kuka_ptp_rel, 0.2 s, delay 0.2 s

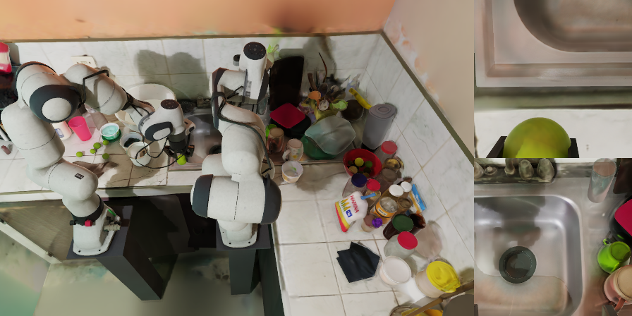R joints -6 -63 -6 -161 0 126 -10, 354 -359 409, 49 0 -87, -1 -100 0, 88. L joints -24 4 -29 -148 5 151 -56, 268 -50 102, 2 0 -100, -2 -100 0, 44. Camera -599 -267 1189, 62 -3 -78, -5 -100 0

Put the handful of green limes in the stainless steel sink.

L: PTP_REL {A1 -0.97, A2 0.96, A3 0.18, A4 0.99, A5 0.80, A6 -0.18, A7 -1.34}
L: GRIP(3.7)
